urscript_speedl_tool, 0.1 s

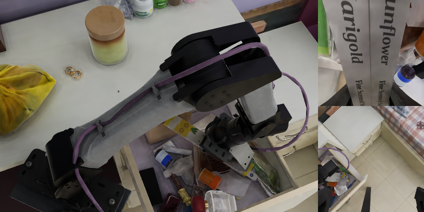R 415 401 255, 19 88 44, 91 1 -41, 90. L 130 861 354, -32 93 19, -52 0 -86, 36. Camera 716, 1 88 47, 100 -1 0

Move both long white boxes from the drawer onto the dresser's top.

speedl(in_tool([0.000, 0.000, 0.000, 0.00, 0.00, 0.00]), a=5) # right
rq_move(0) # right
speedl(in_tool([0.000, 0.000, 0.000, 0.01, -0.02, 0.00]), a=5) # left
rq_move(167) # left
